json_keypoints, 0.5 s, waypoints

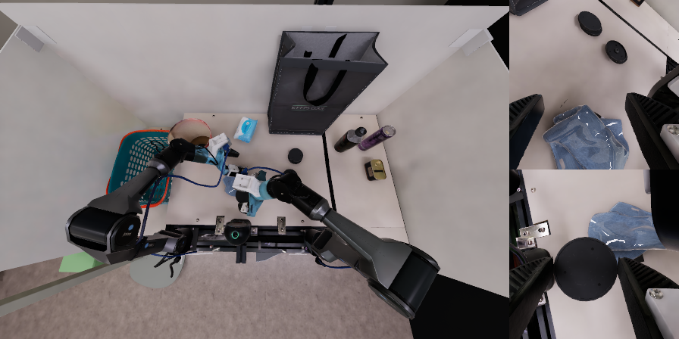R 174 14 115, -1 51 -86, 96 -25 -16, 74. L 311 39 112, 5 -77 -63, -83 -39 41, 92. Camera 110 -25 690, 28 0 -96, 1 -100 0
{"right": {"points": [174.9, -46.7, 218.8, 129.3, 26.0, 122.8, 218.8, 2.5, 108.2]}, "left": {"points": [304.2, 131.5, 187.5, 264.3, 16.8, 134.3, 357.2, 60.8, 88.7]}}

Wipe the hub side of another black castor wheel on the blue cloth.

{"right": {"points": [189.0, -34.1, 263.9, 158.7, 67.2, 195.8, 216.9, 33.5, 161.6]}, "left": {"points": [292.2, 156.0, 258.4, 277.9, 27.4, 228.1, 362.1, 81.7, 173.2]}}
